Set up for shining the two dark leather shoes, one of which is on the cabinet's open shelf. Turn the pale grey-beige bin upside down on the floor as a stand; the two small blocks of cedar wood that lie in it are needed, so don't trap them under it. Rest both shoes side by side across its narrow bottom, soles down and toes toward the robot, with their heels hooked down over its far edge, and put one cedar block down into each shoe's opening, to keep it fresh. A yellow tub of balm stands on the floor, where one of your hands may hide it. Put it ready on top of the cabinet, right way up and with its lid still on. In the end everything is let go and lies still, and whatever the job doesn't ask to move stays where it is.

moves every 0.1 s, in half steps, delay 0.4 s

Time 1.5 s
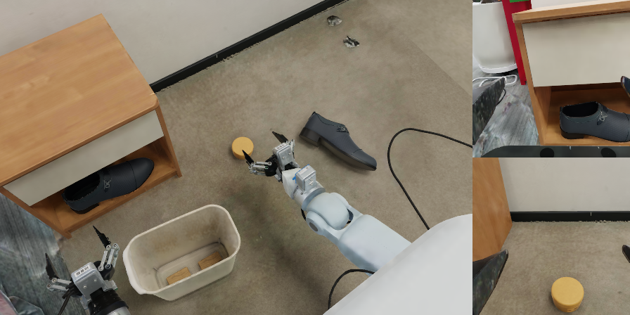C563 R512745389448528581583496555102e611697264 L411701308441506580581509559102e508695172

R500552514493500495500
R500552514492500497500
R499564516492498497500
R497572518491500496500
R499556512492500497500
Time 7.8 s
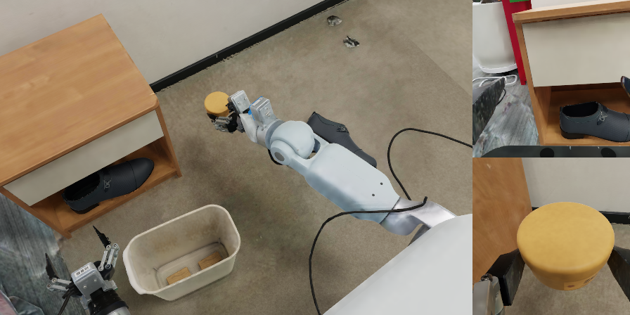C563 R482722406440548564573499569069e600691304 L411701308441506580581509559102e508695172

R459376496504492501490
R456380494506492499490
R434396486503490499490e487412596
R423408488504490498490e467418587
R420440486503492499490
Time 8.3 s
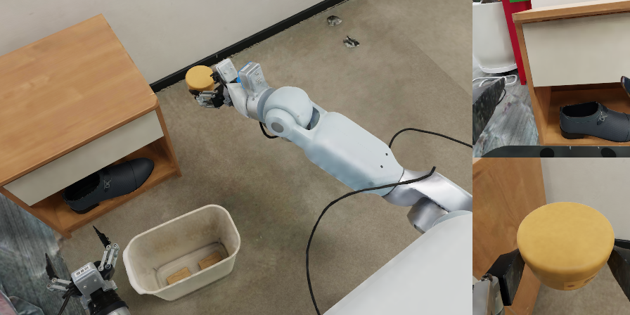C563 R474696405436547560569501573069e598683318 L411701308441506580581509559102e508695172

R426468488503494499490
R435490484e455474527
R436494487500496500490e456470528
R431496491502494501490
R431504487500494500490
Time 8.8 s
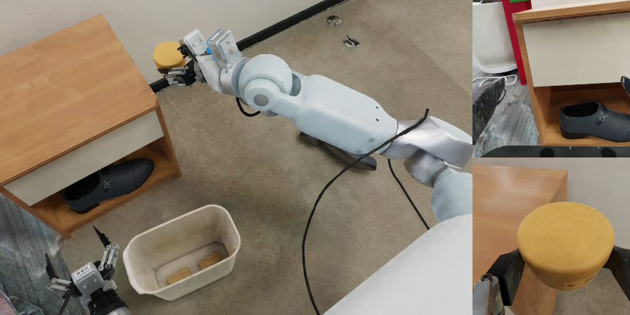C563 R454677401431547556563500578069e591667336 L411701308441506580581509559102e508695172

R433504488500496500490
R430502488500496500490e451466522
R433504488500494500490e457458526
R439510494
R434520491500496500490
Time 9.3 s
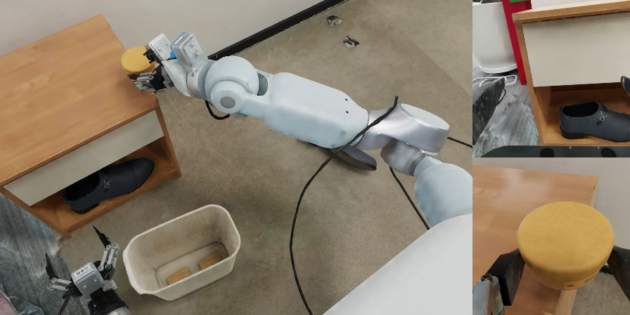C563 R438678397429547553559500580069e578663341 L411701308441506580581509559102e508695172

R449518489e464476509
R473526501e484476513
R485536507
R492538502
R493526495
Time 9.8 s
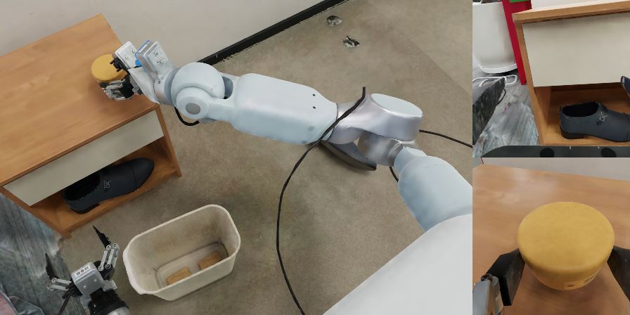C563 R423681394427547550556500583069e569658343 L411701308441506580581509559102e508695172

R496508499500498500522e501488506
R497504498500498500522e500486507
R501496503502500501518
R501500503500502500505
hold
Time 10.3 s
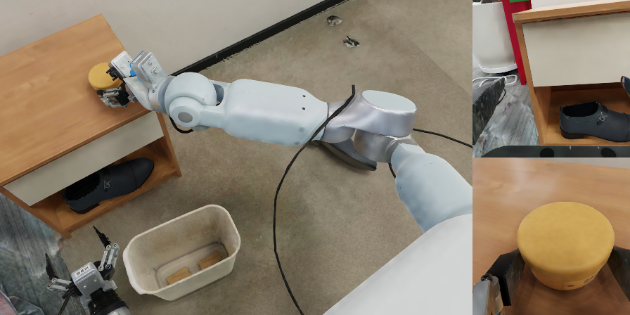C563 R422688394427547550556500583072e567657344 L411701308441506580581509559102e508695172

hold
hold
R513456492499500502508
R527412482499500502508
R518420488503500502506
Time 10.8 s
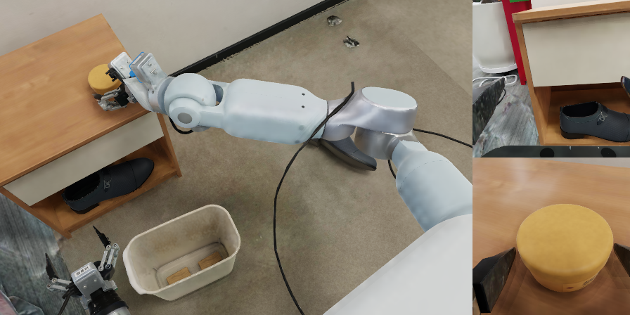C563 R422687394427547550557499582090e568655345 L411701308441506580581509559102e508695172

R501464491e506482509
R501502496e504490505
hold
R502498504
hold
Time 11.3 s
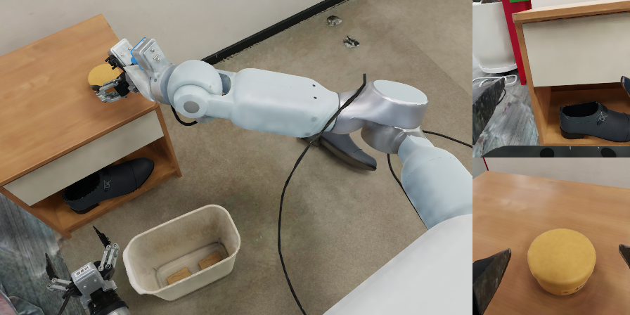C563 R425677392427547550556500583097e570652346 L411701308441506580581509559102e508694172

hold
R529498493508496498494 L502512497498504511493
R557498484517494497494 L503524495496508519493
R571504474521492495495 L505540493494508523495e436488456
R539506471512494496500e549474510 L503530495495504514500e430486457
R540504474512494496492e548468509 L508530496494508513492
R553494476519492496493 L509528497495510518492
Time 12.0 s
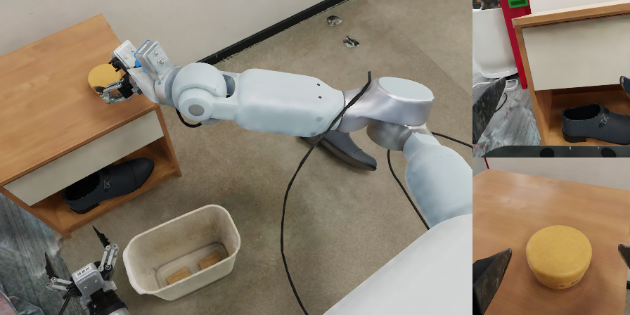C563 R433676392427543553555491583092e577650347 L411703307443500582581517556097e503694170

R570502476521492495495 L504540491494508523494
R541506475511494495500 L502530494496504512500e458490483
R541506472511494495492 L501528496495504514492e451490483
R555500473517492497492 L506524499495508521492
R571506474521492495494e574470488 L506536495494510523494
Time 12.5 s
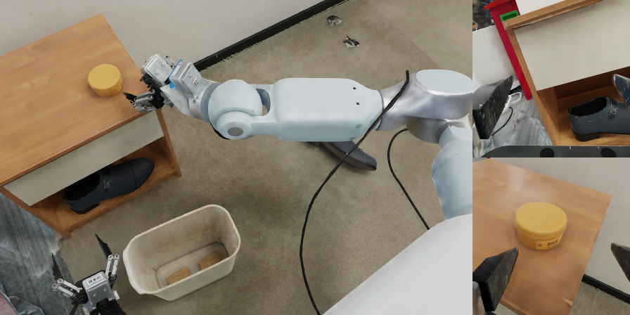C563 R445675388426538555551478583085e592646348 L412709306448495585580531551089e493692164

R541508475512494496500e542476495 L501526496495506514500
R540508474512494496492 L499526494495504514491
R553508473517494497493 L503524495496508519492
R569522470519494494495 L503536492494508523494
R540518474511494495500 L499526494497504515500
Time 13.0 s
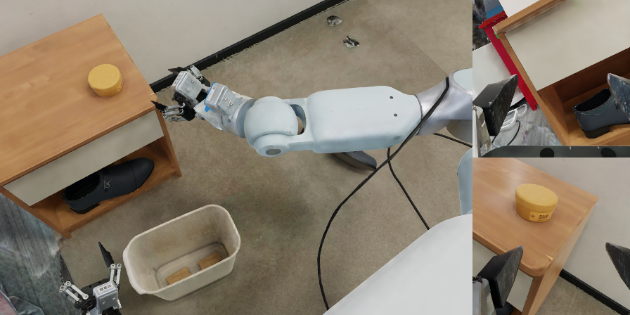C563 R458677382424534556546466582078e606642345 L413715305454491588578544545082e486691162

R535526473509494497492 L501526496498506513492
R542530471517494497492 L503526495496508519492
R558552465517494493494 L500536493494508523494e461496504
R535534473511496495500 L501524496495504514500e464494499
R529540476511496495493 L501524496495506514492
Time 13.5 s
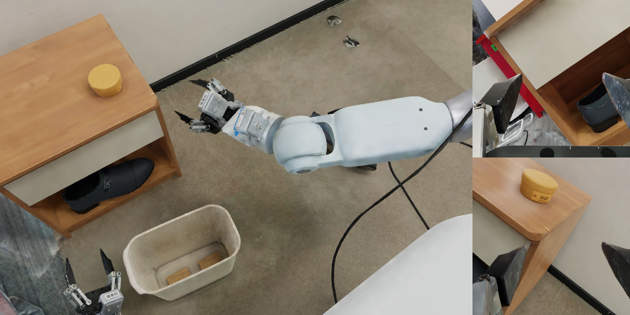C563 R471679377422526557541451577067e618638341 L414721304462485591571559539070e481691163

R529546472517494497493 L507526497496508519492
R543570466517494493495 L500536493494508523494
R528550480511496495500e515516486 L499524494495504514500e461492504
R524548483511496495492e510520485 L499524494497504515492e454490503
R526552479518496495492 L507528497496510519492
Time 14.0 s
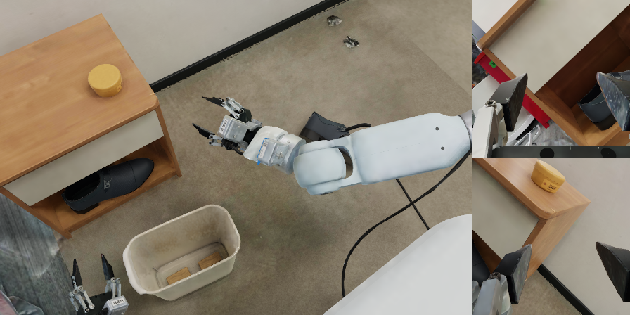C563 R480688370420519557535438570058e624639337 L415727302471483594562572532061e474690164

R534572472519496494494 L505536493494510523494
R521552480511496495500 L497524493495504514500
R521550480511496495492 L498524496495504514492e460490509
R524552475518494495493 L503526495496508519492e449488514
R531576466517494493495 L503534495495510525494
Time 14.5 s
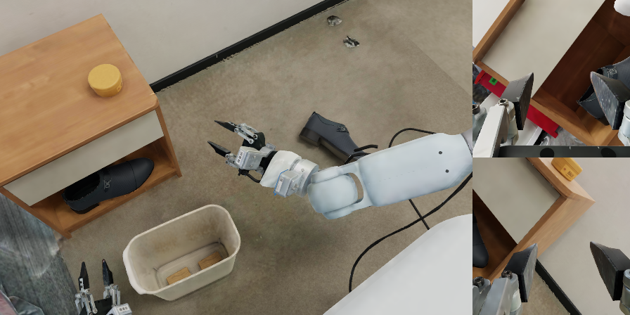C563 R487700364418514556530427562050e626643334 L416733301479482596551582527053e466689167

R521552480511496495500 L502526497495506514500
R520550482511496495492 L499524494495504514492
R523552477518496495492 L502526494496506519492e461492517
R531574466520494492494 L500534493496508524494e454490524
R521552480512496494500e499526487 L502526497494508515500
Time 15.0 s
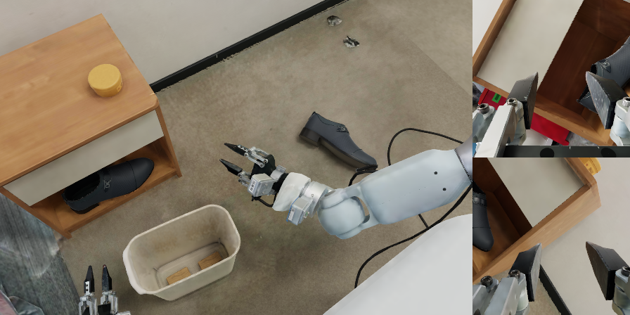C563 R492711359416510554525420554043e625647333 L416738300487482597540589522045e459689170

R519552484512496494493e499530484 L501526496495506514492
R517554475518496495493 L505526493496506519492
R523574467519494494495 L500532493496508524494
R516552480512496496500 L501522496495506514500e477496518
R513550482513496495492 L498522496495504514492e479494517
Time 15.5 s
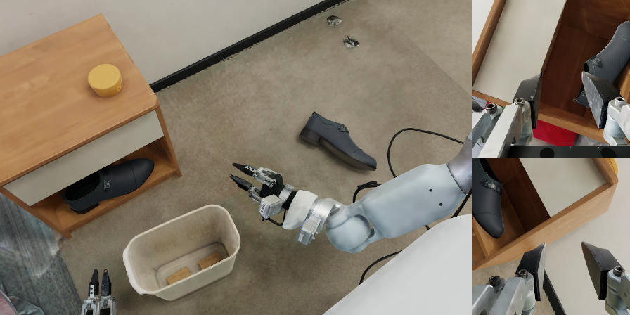C563 R496721353414505551520412542034e623654331 L418744298495483598527595518036e453688174

R508556471518494495492 L509528494495508521492
R513574460520494492494 L509534494496508524494
R511552476513498495500 L502522497497504515500
R506550477513496495493 L507522497496504512492
R500556471518494495493 L513528495497506515492
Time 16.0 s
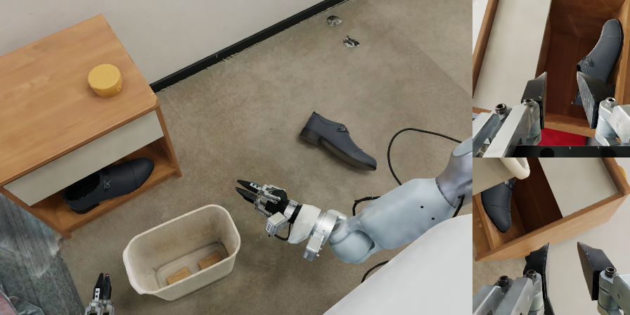C563 R500735345412499547516405528022e619663328 L419750297505487599508599513024e449688179

R502572462520494492495e477556462 L516534494496506517494
R504550476513496495500e493538468 L509524497498504511500
R504548481513498495494 L518524498499502504493
R497556473518496495494 L531534497500500500493
R495564462519494494495 L541540494
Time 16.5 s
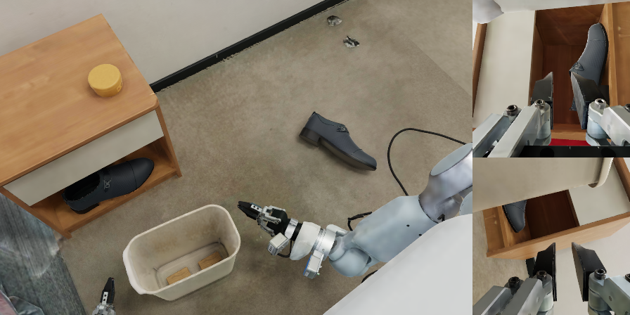C563 R500747338410496542511402515015e613672324 L422756296511490599497599510016e448689184

R501550477513496495500 L525530495
R503540485512498496492e491530464 L518522498499500502492
R500536483512496496493e493530461 L518518498499500502493
R501538484509498497500 L523518499
R502530489508500496500 L519514496
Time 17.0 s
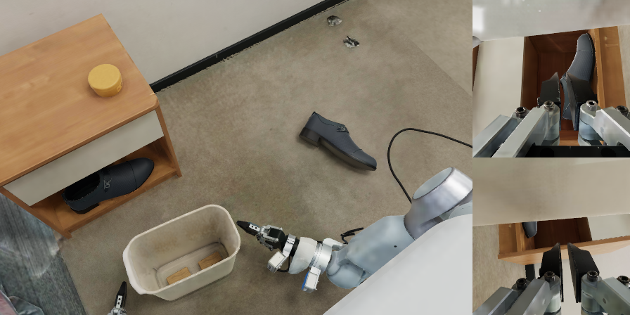C563 R500759331408494539508400503007e607682316 L428764295511490599496599510008e451692188

R500524490507498497500 L517512497
R500518490506498499500 L514512497
R498518492504498498500e497514476 L511510498
R500518490504498498500e500514476 L510508500
R502518497504502498500 L510506500
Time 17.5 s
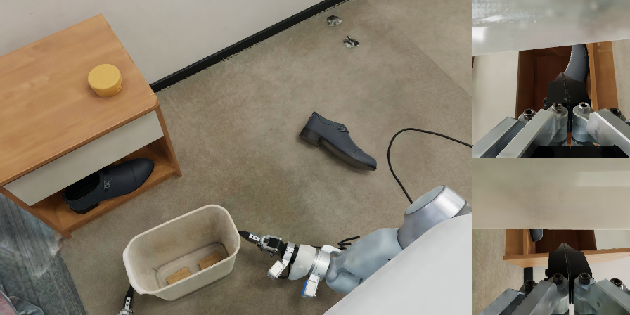C563 R499765327407492536506400494000e605687309 L432767295511491599495599510000e453694190

R500516493506500499500 L512508501
R499510494 L507506500
R499506497
hold
hold
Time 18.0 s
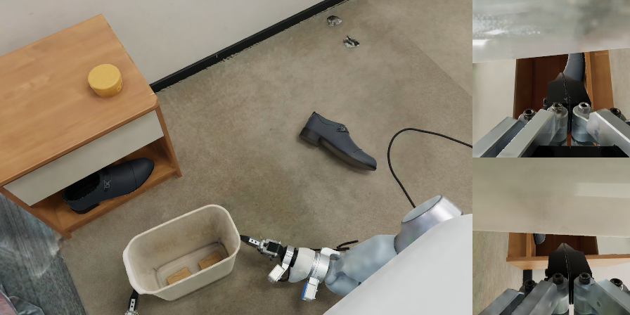C563 R499769325406492534505401490000e603690306 L435769294511491599495599510000e455694191

hold
R490498490 L513496506
R478494482500502500500 L524492511
R469494481 L530492513
R468496483 L526494511
R472496488e501506488 L525494510
R472492488e504504488 L526492511
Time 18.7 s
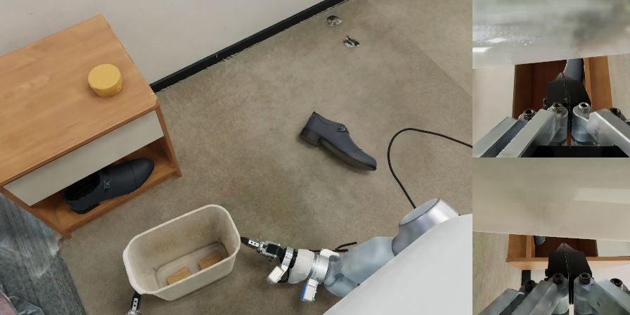C563 R497769323407492535505401489000e602691304 L438769296512491599495599509000e456695190

R466482482496500499500 L537482513499504497500
R462472474493498500500 L546474517499506494500
R458458469482492497500 L549460514490504490500
R455444464471488497500 L552454509480502484500
R453438463463486494500 L555446501476502479500
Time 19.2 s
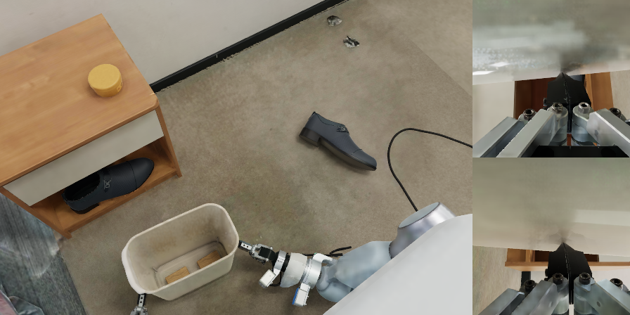C563 R494769324407494537502401489000e603690305 L439768297509493599494600507000e456692183

R455440459460486494500 L554446503473502476500
R451442454460486494500e533454537 L548450497474502475500
R449446448460486492500 L543452494474502475500
R444450447460488492500 L542464492474502475500
R443452449461488493500 L540468491474502475500
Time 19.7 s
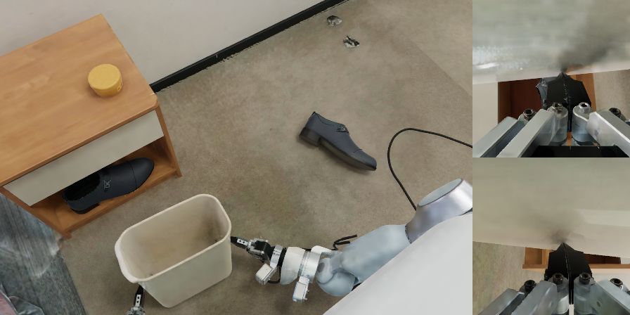C563 R491765324407517533487402514000e612680315 L438763294502519598507598481000e452681164

R443458449461486493500 L540474491472502473500
R443458449460486492500 L540476491472500473500
R443458449460486492500 L539476493475500473500e482468487
R442460447462486491500 L539480493476500471500
R444464444462488491500 L534482497474504470500
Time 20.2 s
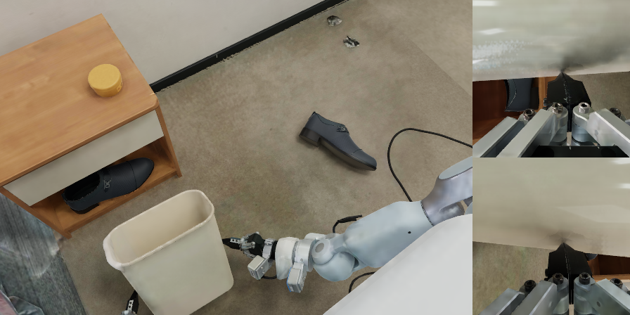C563 R487764320411540521471413541000e617671322 L435761288502545589525586456000e446668153

R443464441462492491500 L530482499474506470500
R444468437461492493500e475512505 L523480506475506473500
R443472434461494490500e469518503 L521484505477506474500
R446476438461494490500 L523488506478504472500
R443478439461494490500 L522496503474504470500
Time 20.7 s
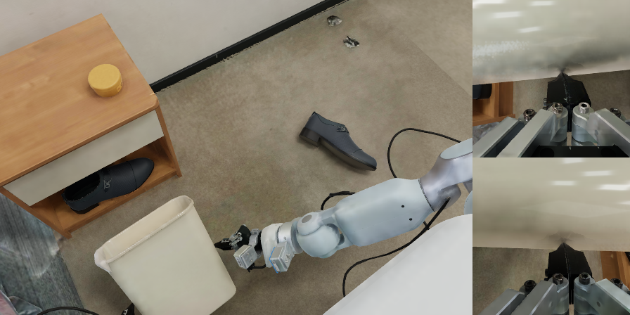C563 R482765316421561502455440566000e614667328 L433763281511571570545559433000e439661154

R446480448462494491500 L529500508476504469500
R450482453462494491500 L532502517477502470500
R454486458462496488500 L539504517476502469500
R452486460462496488500 L538506519476504469500
R452480460462496488500 L534502521476502469500
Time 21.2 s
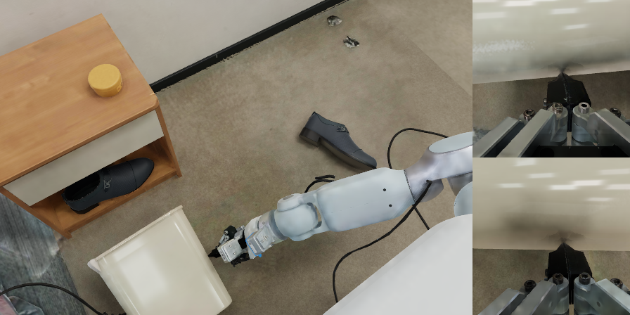C563 R479768310432572484448469579000e608668330 L429765276524584549553531421000e433662161

R452478460462496488500 L534498521476502469500
R456468465467498492500e447518500 L535486527479502471500
R459462472470498494500e457514499 L537480531482500473500
R462450471471498497500 L539470532487500474500
R463444469472498498500 L537464531487502476500e474490555
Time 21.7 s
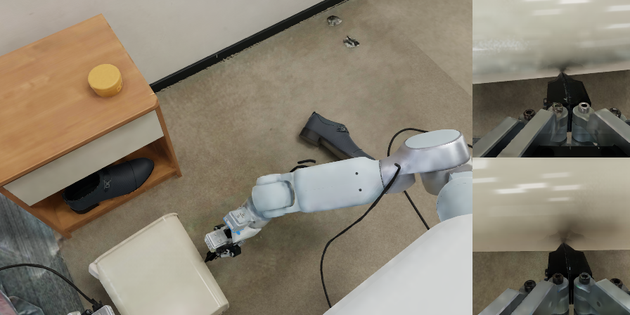C563 R477772307448576460446507584000e596671332 L428770272543588522557493418000e428669178

R463442472475498497500 L536462532489502478500e470482554
R461442468475496497500 L532464527489502480500
R459442467474496499500 L532468524489500480500
R463446472477498499500 L538468529489502478500
R466450472477498499500 L538470529490502479500e463460560
